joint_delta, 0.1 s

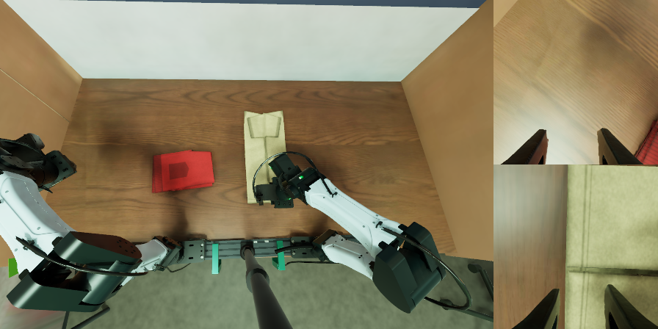R joints 34 80 43 -45 -12 -58, 180 -95 66, -3 20 -98, 100 2 -3, 29. L joints 51 87 80 -55 10 14, 250 525 232, 39 28 -88, 59 -81 1, 33. Camera 65 30 785, 32 -4 -95, -3 -100 4

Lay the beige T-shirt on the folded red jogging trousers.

R501497495502493500499 L500500500500500500501
